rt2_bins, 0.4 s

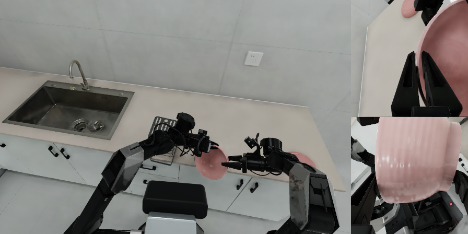R 294 -197 208, 18 93 -32, 69 -35 -63, 80. L 335 -152 251, 8 -93 -35, -74 18 -65, 7. Camera -94 -4 876, 68 3 -74, 7 -100 2

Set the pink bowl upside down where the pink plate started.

0 150 107 144 107 67 134 147 138 111 148 108 69 134 255
